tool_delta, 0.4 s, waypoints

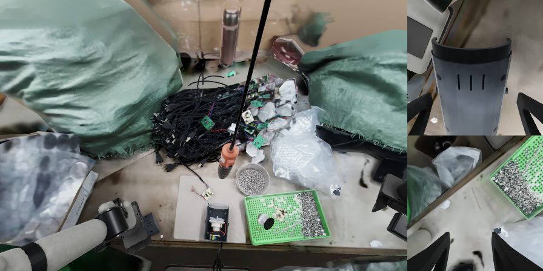R 429 556 71, -2 96 -28, -76 17 63, 43. L -222 764 56, 1 100 1, -48 0 88, 88. Camera 788, -1 89 46, 100 2 0

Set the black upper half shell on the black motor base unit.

R500500500500500500501 L502498510499501501502
